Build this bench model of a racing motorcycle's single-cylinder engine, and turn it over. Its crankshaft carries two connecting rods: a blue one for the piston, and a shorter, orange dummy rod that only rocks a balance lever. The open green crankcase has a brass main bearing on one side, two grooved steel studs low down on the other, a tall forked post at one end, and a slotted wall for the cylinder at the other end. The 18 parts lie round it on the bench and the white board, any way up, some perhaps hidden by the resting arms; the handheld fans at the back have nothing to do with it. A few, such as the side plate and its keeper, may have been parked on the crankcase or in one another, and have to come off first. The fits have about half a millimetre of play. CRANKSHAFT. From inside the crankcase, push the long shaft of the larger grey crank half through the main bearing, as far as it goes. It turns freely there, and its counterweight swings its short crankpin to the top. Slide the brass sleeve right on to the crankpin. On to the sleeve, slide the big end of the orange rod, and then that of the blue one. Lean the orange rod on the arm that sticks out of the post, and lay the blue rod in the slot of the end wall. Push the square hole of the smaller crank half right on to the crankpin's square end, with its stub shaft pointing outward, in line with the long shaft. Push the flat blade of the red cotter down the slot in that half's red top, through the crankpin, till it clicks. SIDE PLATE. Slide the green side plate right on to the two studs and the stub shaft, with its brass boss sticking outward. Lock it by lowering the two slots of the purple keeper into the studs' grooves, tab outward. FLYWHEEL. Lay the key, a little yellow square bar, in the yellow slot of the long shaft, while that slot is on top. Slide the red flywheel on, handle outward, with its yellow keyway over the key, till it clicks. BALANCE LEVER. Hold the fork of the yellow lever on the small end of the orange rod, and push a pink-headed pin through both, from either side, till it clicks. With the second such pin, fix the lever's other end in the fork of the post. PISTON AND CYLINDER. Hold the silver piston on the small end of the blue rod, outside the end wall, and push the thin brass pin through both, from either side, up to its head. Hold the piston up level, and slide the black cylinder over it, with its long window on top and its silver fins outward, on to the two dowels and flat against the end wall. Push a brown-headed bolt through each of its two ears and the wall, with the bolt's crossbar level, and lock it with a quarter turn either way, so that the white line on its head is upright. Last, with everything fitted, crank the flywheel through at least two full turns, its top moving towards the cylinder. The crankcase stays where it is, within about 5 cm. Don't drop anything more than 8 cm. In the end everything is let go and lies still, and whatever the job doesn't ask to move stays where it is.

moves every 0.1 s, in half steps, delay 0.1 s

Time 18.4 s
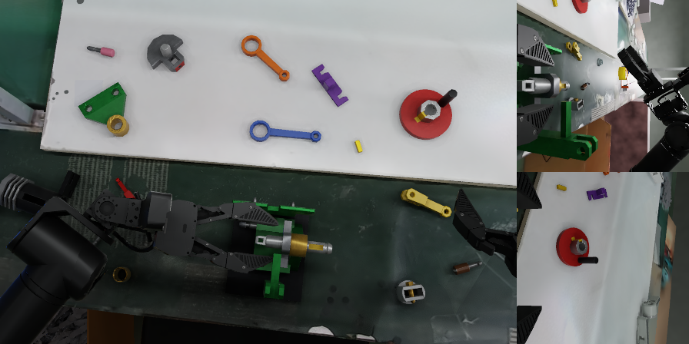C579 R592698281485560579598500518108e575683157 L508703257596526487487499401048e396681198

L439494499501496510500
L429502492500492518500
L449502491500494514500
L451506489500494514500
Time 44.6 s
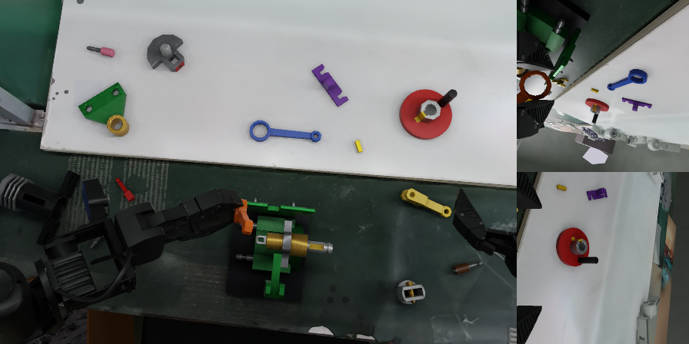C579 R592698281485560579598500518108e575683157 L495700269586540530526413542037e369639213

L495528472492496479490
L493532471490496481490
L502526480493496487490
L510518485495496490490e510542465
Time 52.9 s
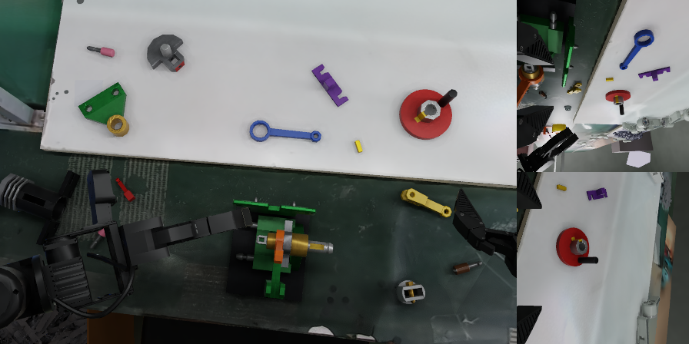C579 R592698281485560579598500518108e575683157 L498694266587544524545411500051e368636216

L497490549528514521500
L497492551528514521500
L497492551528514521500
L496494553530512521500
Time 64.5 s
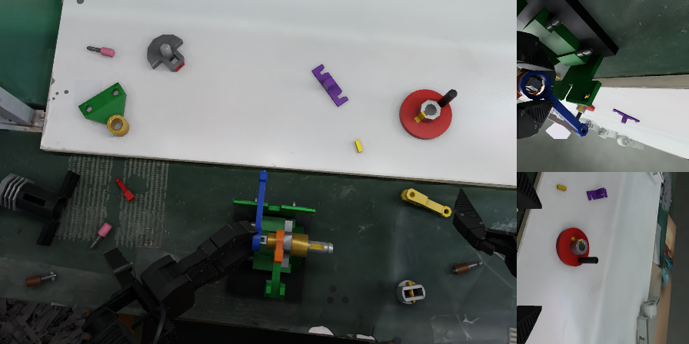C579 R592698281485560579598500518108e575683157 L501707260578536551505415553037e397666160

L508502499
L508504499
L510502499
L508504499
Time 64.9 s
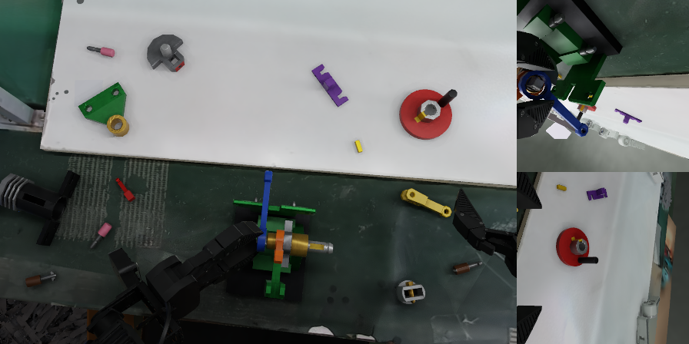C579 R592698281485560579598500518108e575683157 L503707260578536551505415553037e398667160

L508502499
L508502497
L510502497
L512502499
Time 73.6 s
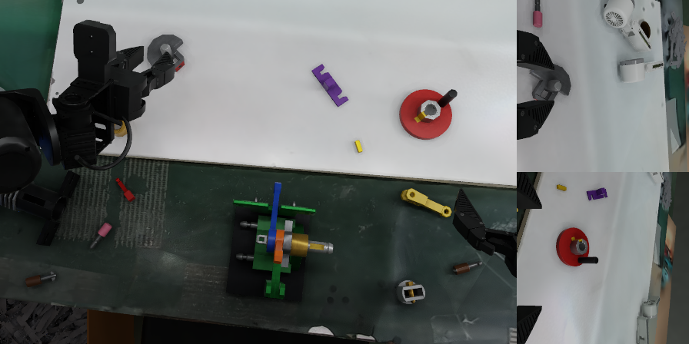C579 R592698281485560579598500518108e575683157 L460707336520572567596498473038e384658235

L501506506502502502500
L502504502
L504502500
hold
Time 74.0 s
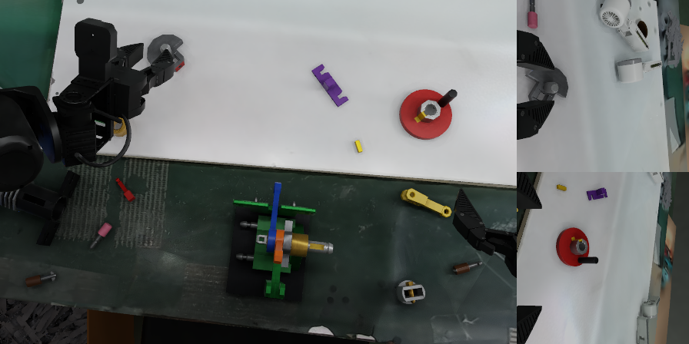C579 R592698281485560579598500518108e575683157 L459707337519571567596500473038e384658235

hold
hold
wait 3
L505518513
L511532525
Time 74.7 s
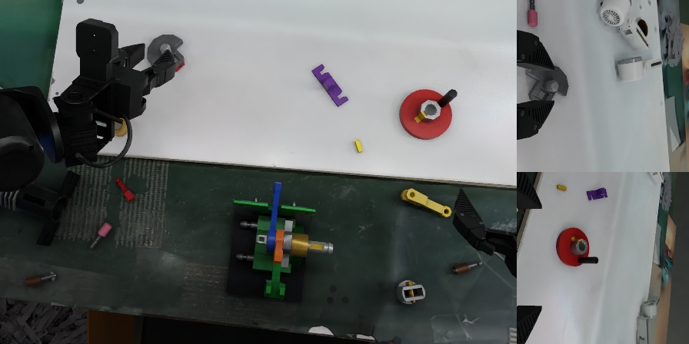C579 R592698281485560579598500518108e575683157 L460708338520571567596500472038e385658236

L511536525496500500500
L503520514
L502514514
L504516516
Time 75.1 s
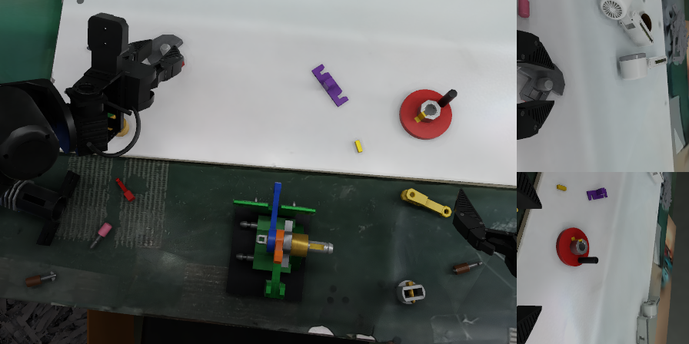C579 R592698281485560579598500518108e575683157 L462713342520572566596499472038e388661239

L503518514
L501516512
L501512510
L501508508
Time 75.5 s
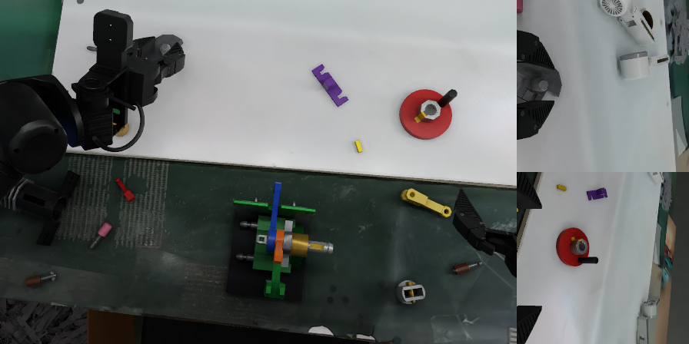C579 R592698281485560579598500518108e575683157 L463716345520572566596499472038e391663240

L501508508
L501510508
L503510508
L501506506
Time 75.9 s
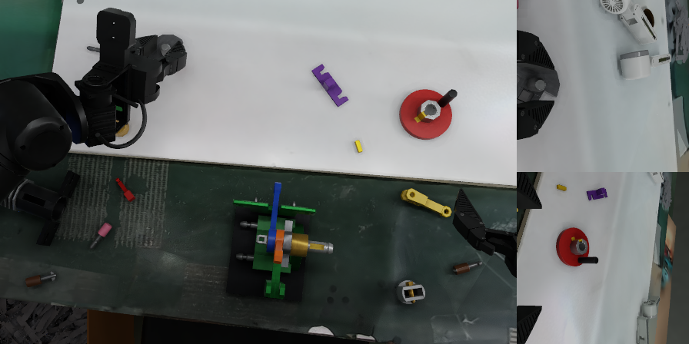C579 R592698281485560579598500518108e575683157 L463718346520572566596499472038e392663241

L500502502500500500461
L498500502500500500461
L500500500500500500471
L500500500500500500483
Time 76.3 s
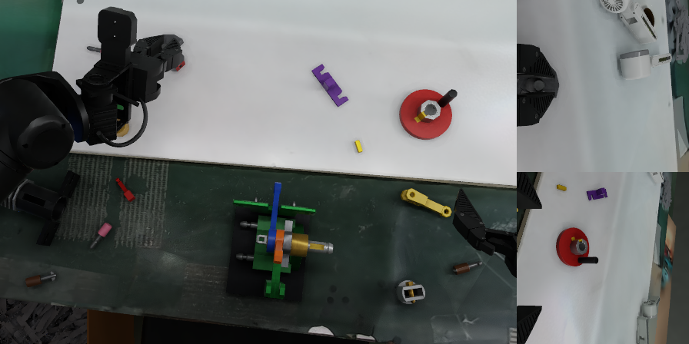C579 R592698281485560579598500518108e575683157 L463718347520572566596499472018e392663241

L500500500500500500482
L500500500500500500482
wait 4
L498480500
L498460498
L481442496497496490490
L467434495494492483490
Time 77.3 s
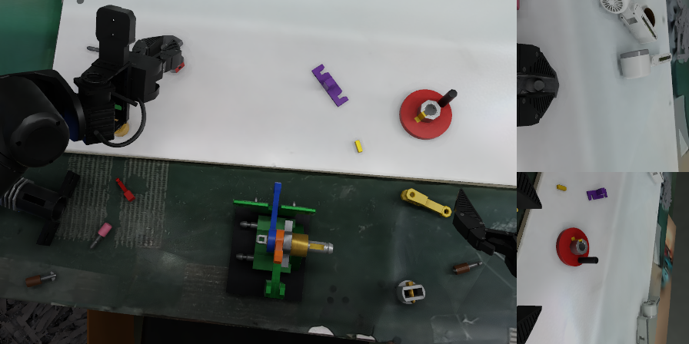C579 R592698281485560579598500518108e575683157 L463715345521573565596497472018e391662241

L446444488489488477490
L444450480487486471490
L449458471487484469490
L460462462487486469490e458474448
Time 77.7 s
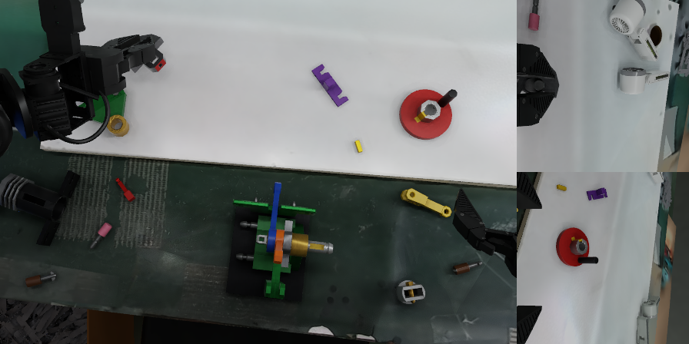C579 R592698281485560579598500518108e575683157 L454705341529575560596477481018e383655235

L476472448486488467490e460472444
L486476441484486467490
L497484432485488471490
L504488427485488471490
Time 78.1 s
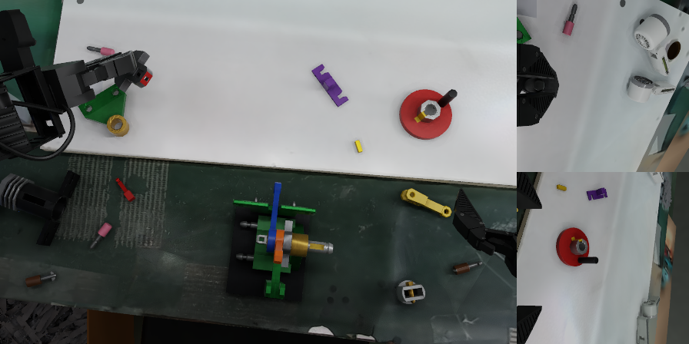C579 R592698281485560579598500518108e575683157 L450700330541573555589454494018e374648225

L505496449490492481490
L507502453493496487490
L508496467495496489490
L517498450492496485490e501540450
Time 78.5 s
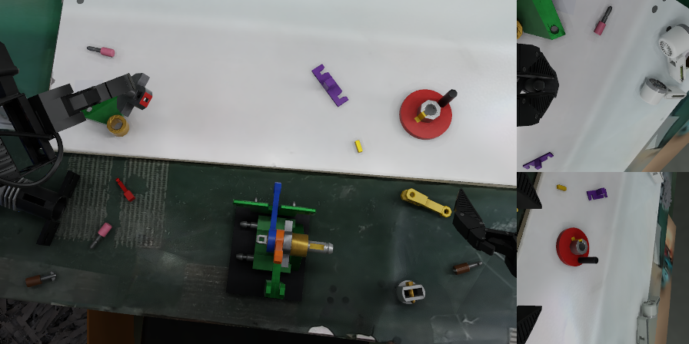C579 R592698281485560579598500518108e575683157 L451699320548571552582442503018e369637217

L517496450492494483490e507570435
L516494442490492479490
L520490440489490475490
L520494442490492479490
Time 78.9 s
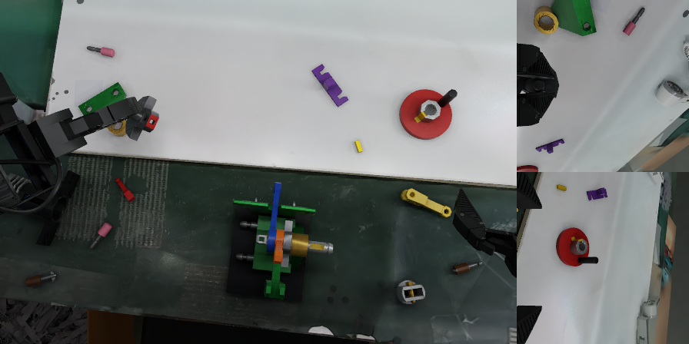C579 R592698281485560579598500518108e575683157 L454699309554568550573433512018e370646205

L520496442490492479490
L523494437489492477490
L524498439490492479490
L526500441492492479490
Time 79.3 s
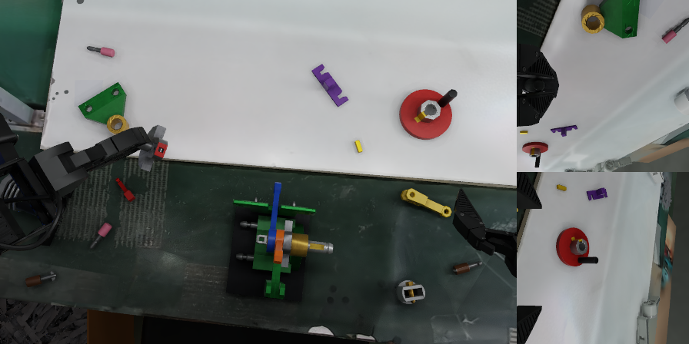C579 R592698281485560579598500518108e575683157 L458699297561563548561424522018e374654191

L529502436489492475490
L528502443489492477490
L532504446490492479490
L540508443489492475490
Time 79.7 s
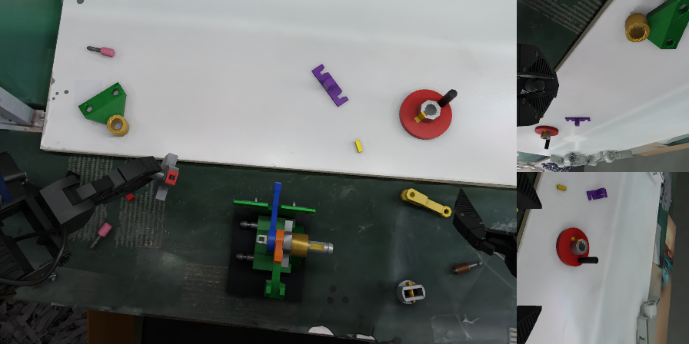C579 R592698281485560579598500518108e575683157 L463701285567557548547418531018e380658177

L539508448489494477490
L541512451488492479490
L547516451489492477490
L549516452489492477490
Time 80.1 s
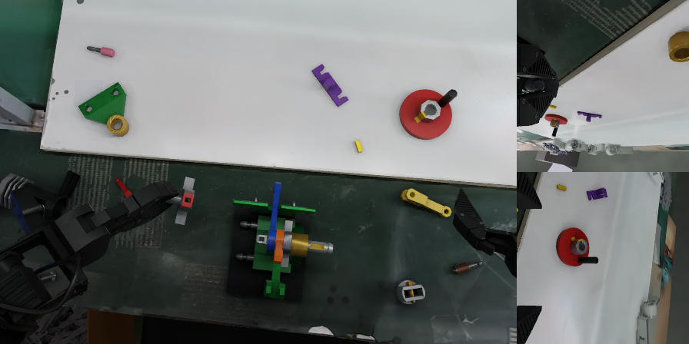C579 R592698281485560579598500518108e575683157 L470704276572550548532414540018e386659167

L552522458490492479490
L556524462489492477490
L554524462489494477490
L536514476492496485490
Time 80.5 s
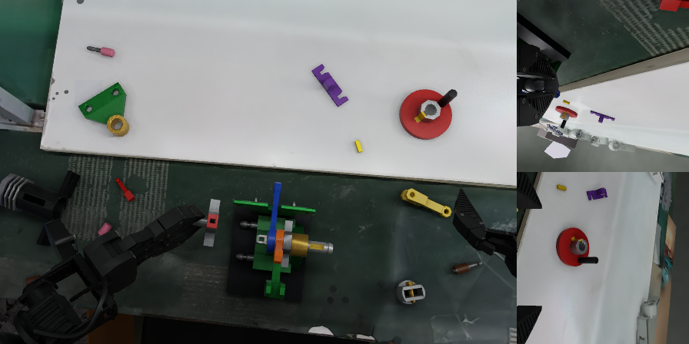C579 R592698281485560579598500518108e575683157 L480709267576542548517414548018e393662160

L533506486495496490490
L533504490497496492490
L533502488499498492490
L527500491499498494490
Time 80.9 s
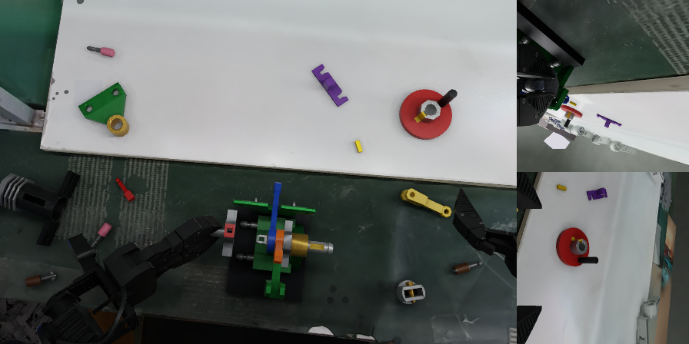C579 R592698281485560579598500518108e575683157 L487712264578540549511415552018e397664157

L521498494499498494490
L518498496
L514498498500500496490
L514496498
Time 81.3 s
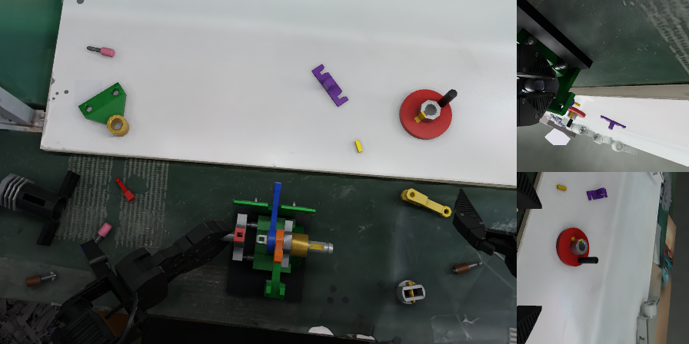C579 R592698281485560579598500518108e575683157 L490713262578538549508416553018e400665156

L512496497500498496490
L512498497
L512498497500500496490
L508496499
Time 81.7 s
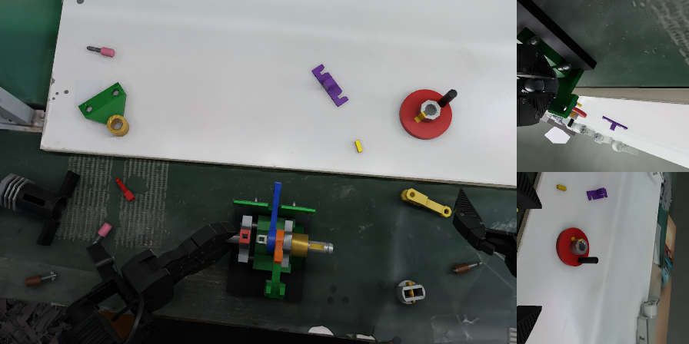C579 R592698281485560579598500518108e575683157 L492713261578538549507416554018e401666156

L504494502
L504494502
L504494500
L502496500
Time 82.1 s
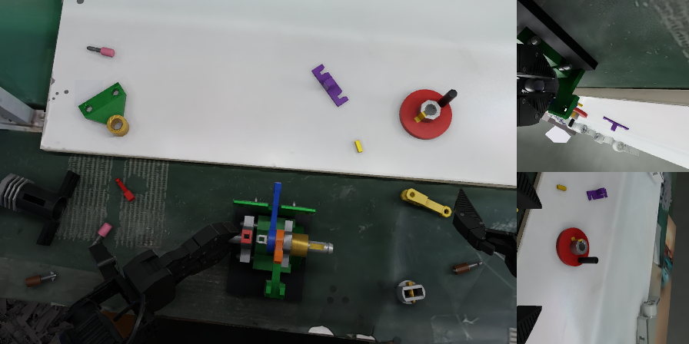C579 R592698281485560579598500518108e575683157 L493713261579537549506416554018e402666156

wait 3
L500498500
L502498500
hold
L504498500
L506500499
L506500499
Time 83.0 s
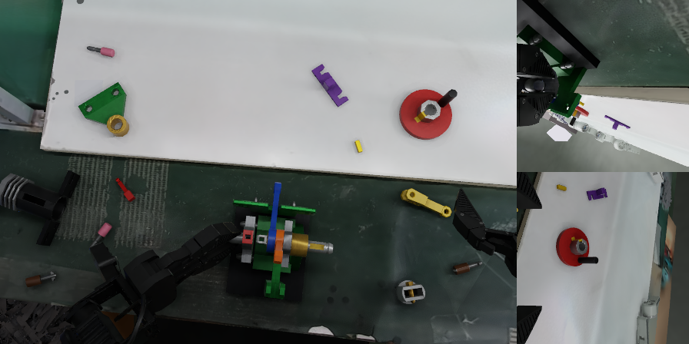C579 R592698281485560579598500518108e575683157 L494712261579536549505416554018e402666156

L506500499
L508500499
L510500499
L512500499
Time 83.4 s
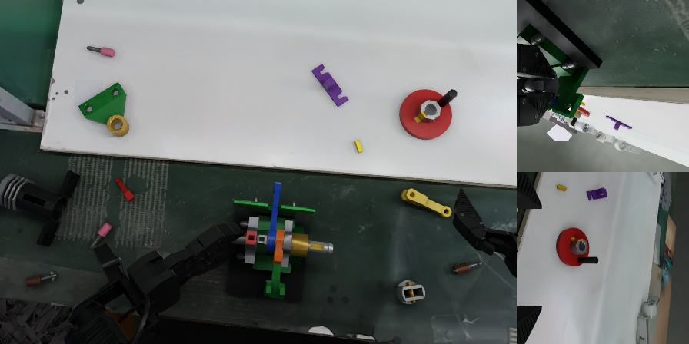C579 R592698281485560579598500518108e575683157 L495712261579536549505416554018e403667156

L512500499
L512500499
L512500499
L508500499
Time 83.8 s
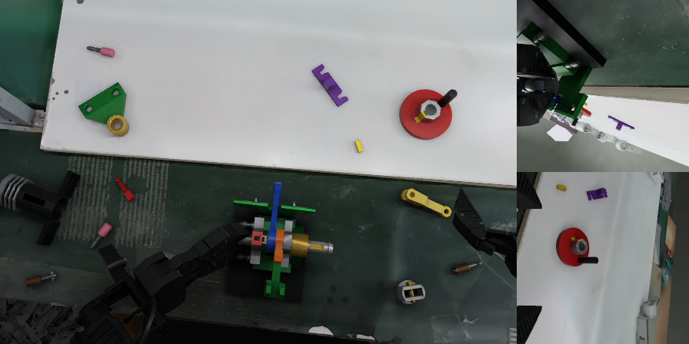C579 R592698281485560579598500518108e575683157 L497712260579536549505416553018e404668155

L508502499
L510502499
L512500499
L508502499
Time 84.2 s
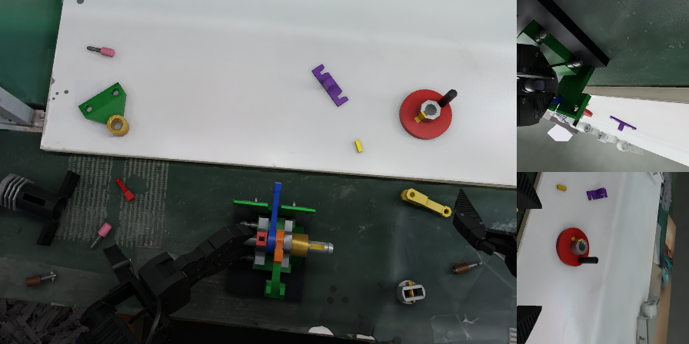C579 R592698281485560579598500518108e575683157 L499712260579536549505416553018e405668155

L500500500
L500500500
hold
hold
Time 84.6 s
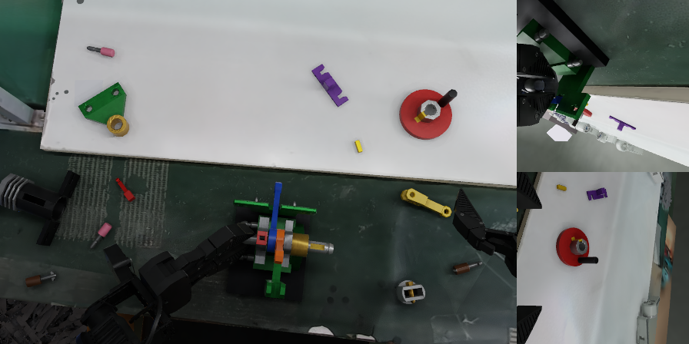C579 R592698281485560579598500518108e575683157 L499712261579536549505416554018e406669155

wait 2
L500500500500500500516
L500500500500500500516
L500500500500500500514
L500504498500498500506
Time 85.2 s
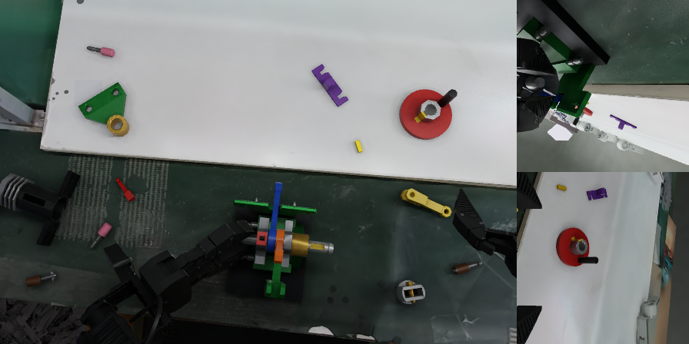C579 R592698281485560579598500518108e575683157 L499711261579536549505416553029e406669155

L500504498
L498506498
L498504500
hold
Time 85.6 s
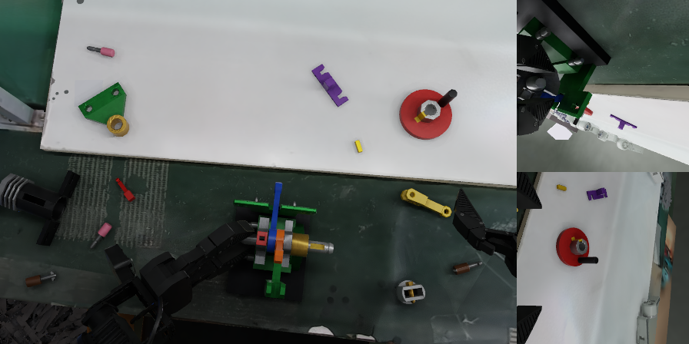C579 R592698281485560579598500518108e575683157 L500712261579536550505415553032e406668155

L491498495
L483494490
L476488484
L474486483
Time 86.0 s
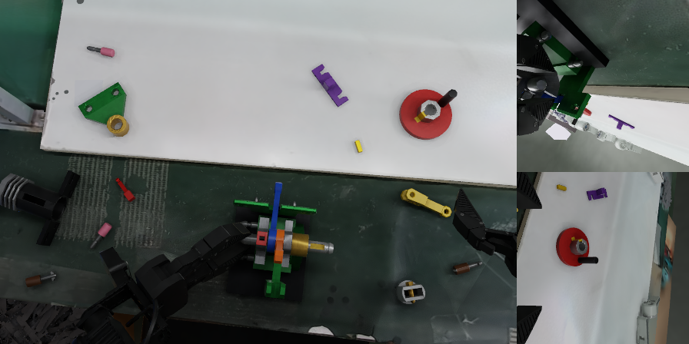C579 R592698281485560579598500518108e575683157 L497711259579536550504416554032e404666154

L468482479502502502500
L461480478504500504500
L471480493513498509500
L485484508520498514500
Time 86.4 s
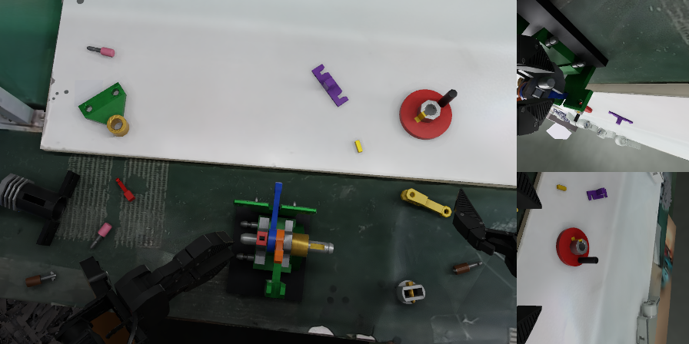C579 R592698281485560579598500518108e575683157 L491708256578536551506414551032e400659151

L494480523526496517500
L497480530530494519500
L501478530532496519500
L503478532534498518500
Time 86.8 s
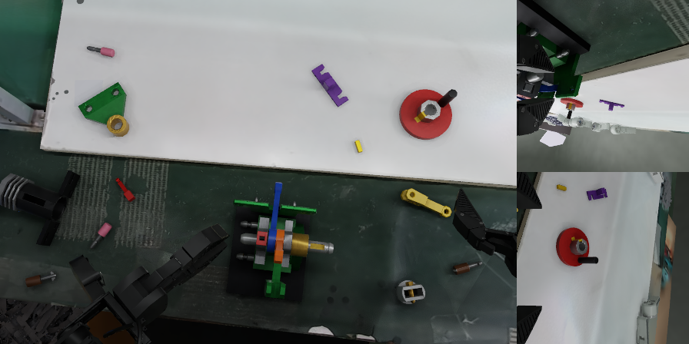C579 R592698281485560579598500518108e575683157 L489705260571536560518408534032e403658148

L503478532534498516500
L501480532534498516500
L499484528532500517500
L499484526532500517500
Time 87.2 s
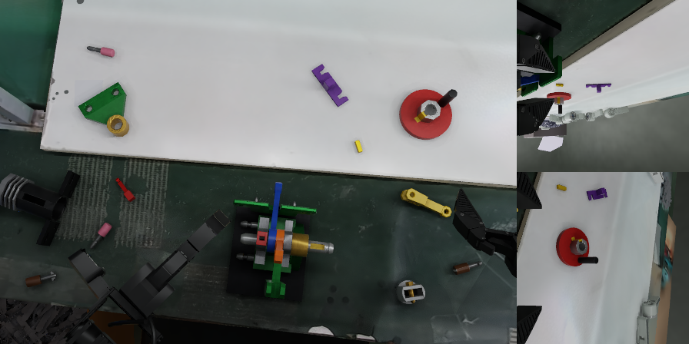C579 R592698281485560579598500518108e575683157 L489701267566529569530405511032e407662148

L499486524534502516500
L498488522534502516500
L496490523532502519500
L496490521532504519500
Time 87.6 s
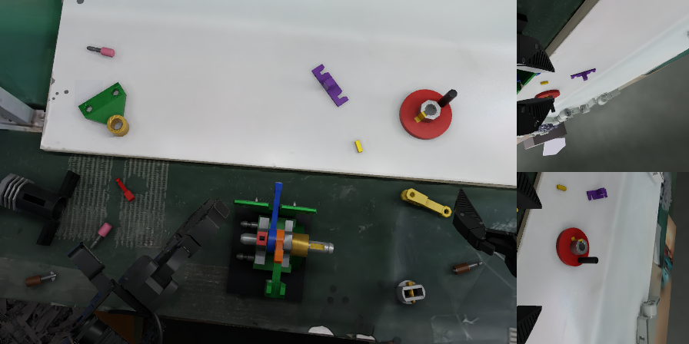C579 R592698281485560579598500518108e575683157 L488698272564520574543410487032e409665149

L494490519534506518500e488516521
L494494517534506518500
L496496515532508519500
L496496515532508519500
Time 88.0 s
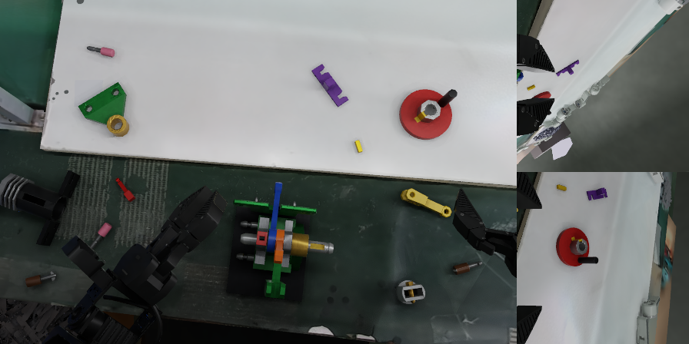C579 R592698281485560579598500518108e575683157 L487696275565511575553423465032e408668153

L492494515532508519500
L489496513530508519500
L489498513530510519500
L489498513532512521500
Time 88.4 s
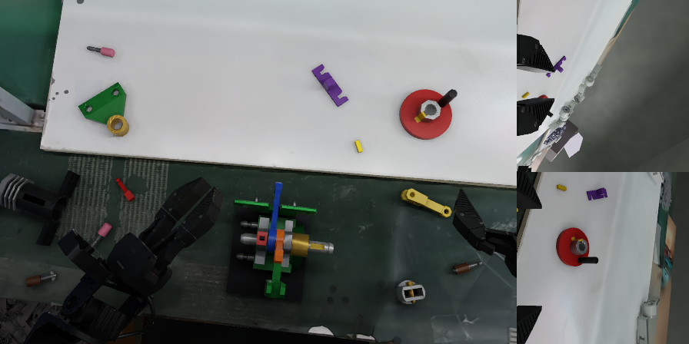C579 R592698281485560579598500518108e575683157 L485695278569503573560441446032e406671157

L487498513533512523500
L487498513531510523500
L489498511528512521500
L489498511528512521500
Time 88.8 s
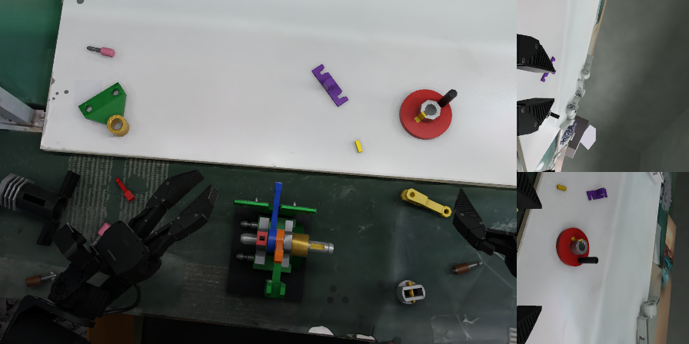C579 R592698281485560579598500518108e575683157 L483694280575498567562464430032e403674163

L487498511529512523500
L487500509529512523500
L491500507516508514500
L492500505513508513500
